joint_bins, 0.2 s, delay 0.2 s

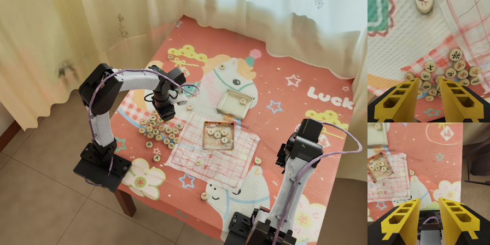R joints 0 58 67 -80 0 0, 190 -312 226, 33 -1 -94, -1 -100 0, 34. L joints -23 97 59 -49 0 11, 271 196 54, 5 -2 -100, -56 -83 -1, 37. Camera -367 -210 1223, 46 23 -85, 44 -90 0

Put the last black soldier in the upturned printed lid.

128 128 128 128 128 128 92 128 128 128 128 128 128 99
